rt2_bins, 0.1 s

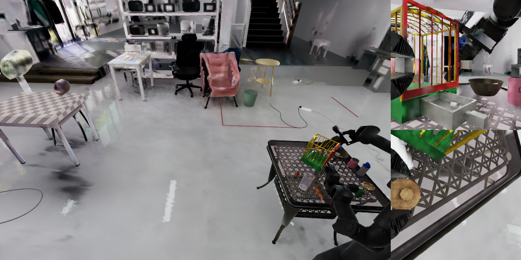R 631 -148 46, 46 45 -77, 68 -73 -1, 45. L 414 40 100, 80 -60 0, 0 0 -100, 22. Camera -163 1197 1055, 77 -23 -59, -29 -96 0

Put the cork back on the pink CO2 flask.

0 129 128 127 128 128 128 136 128 128 128 128 128 128 254
